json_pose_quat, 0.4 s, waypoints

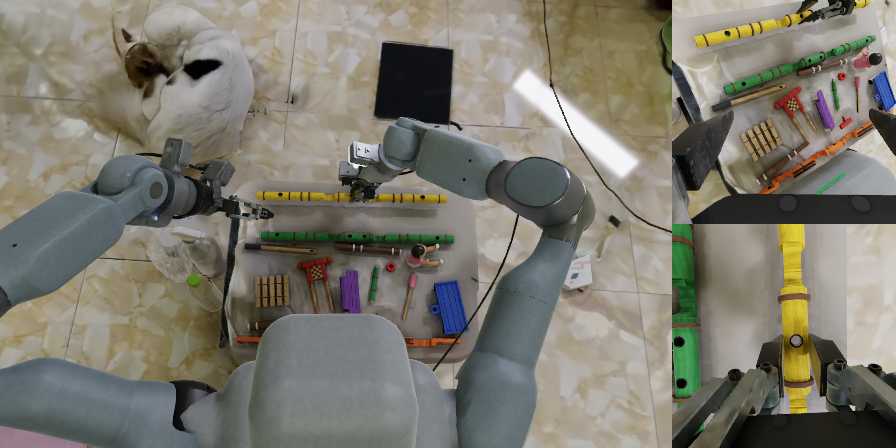R 541 -54 34, 1 34 -94, 100 -4 0, 20. L 405 153 278, 18 -50 -85, -35 -84 42, 101. Camera -4 -2 1285, 35 -1 -94, -1 -100 0
{"right": {"position": [0.541, -0.054, 0.034], "rotation": [0.121, -0.709, -0.684, -0.123], "gripper": 0.020}, "left": {"position": [0.405, 0.153, 0.278], "rotation": [0.242, 0.949, -0.152, 0.136], "gripper": 0.101}}

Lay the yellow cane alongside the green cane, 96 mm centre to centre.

{"right": {"position": [0.536, -0.069, 0.032], "rotation": [0.120, -0.709, -0.684, -0.124], "gripper": 0.009}}
